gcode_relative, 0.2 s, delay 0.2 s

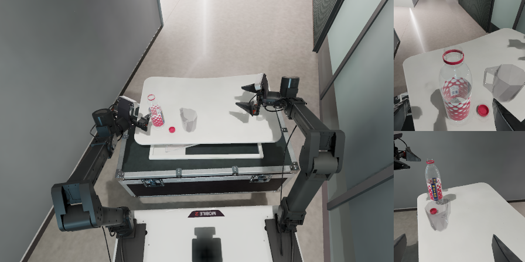R 449 -167 233, 35 92 -19, 93 -36 -3, 87. L 413 249 205, 83 -47 -31, -50 -87 -1, 87. Camera -161 13 904, 55 1 -83, -3 -100 -3

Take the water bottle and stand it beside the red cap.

T1 G91 G1 X0.0 Y0.0 Z0.0 A0.0 B0.0 C0.0 S87.7
T2 G91 G1 X-0.1 Y0.8 Z2.3 A0.0 B0.0 C0.0 S87.8
